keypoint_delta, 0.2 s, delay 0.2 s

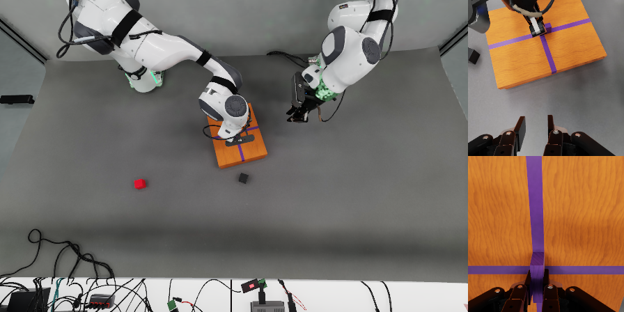R -27 864 442, -4 97 25, -97 2 -24, 15. L 205 723 432, -38 93 1, 4 0 100, 31. Camera 941, -4 94 34, 100 4 0

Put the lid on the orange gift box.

R509514494480502492509501498 L500500500500500496500500505
